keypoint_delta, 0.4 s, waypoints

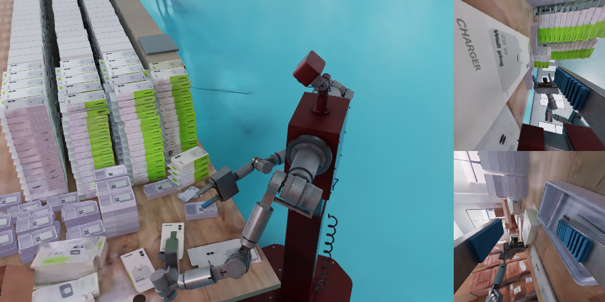R -106 1265 1479, -81 30 -50, 25 96 16, 74. L -204 1280 1238, -5 21 98, 0 -98 21, 74. Base. Head 0 54. Camera 1339, 0 56 83, 100 0 0

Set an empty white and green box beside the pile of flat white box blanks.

R515501502500494498501503499 L500500500 B500500500
